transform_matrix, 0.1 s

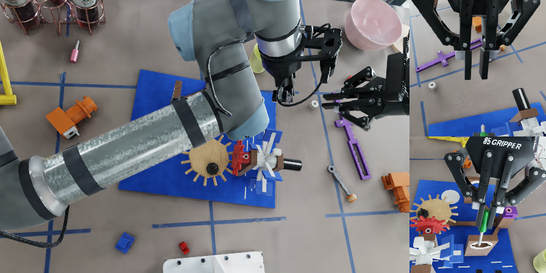R 425 -219 294, 28 54 -79, 95 -24 17, 17. L 448 -132 280, -15 -49 -86, -94 35 -4, 12. Camera 152 199 850, 32 -22 -92, -8 -98 20
right matrix: 0.103 0.955 0.280 0.425 0.805 -0.245 0.541 -0.219 0.584 0.170 -0.794 0.294; gripper: 0.017
left matrix: -0.321 -0.936 -0.147 0.448 -0.799 0.351 -0.489 -0.132 0.509 -0.040 -0.860 0.280; gripper: 0.012

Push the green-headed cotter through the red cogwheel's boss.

right matrix: -0.284 0.926 0.247 0.443 0.900 0.169 0.401 -0.310 0.330 0.337 -0.882 0.277
left matrix: -0.238 -0.968 -0.082 0.409 -0.915 0.252 -0.315 -0.099 0.325 0.000 -0.946 0.276; gripper: 0.000
